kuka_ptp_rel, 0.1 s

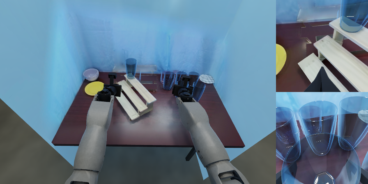R joints -24 -7 12 69 -21 -23 -24, 824 -234 98, 90 -20 -40, -23 -97 -1, 73. L joints 20 6 -5 -80 4 37 7, 795 199 130, 88 -14 -46, -16 -99 -1, 0. Torso joints -312. Base. Head 0 45. Camera 156 62 730, 70 0 -71, 0 -100 0

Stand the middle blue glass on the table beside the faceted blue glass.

R: PTP_REL {A1 -0.01, A2 0.00, A3 0.03, A4 -0.37, A5 0.01, A6 -0.10, A7 0.04}
R: GRIP(89.7)
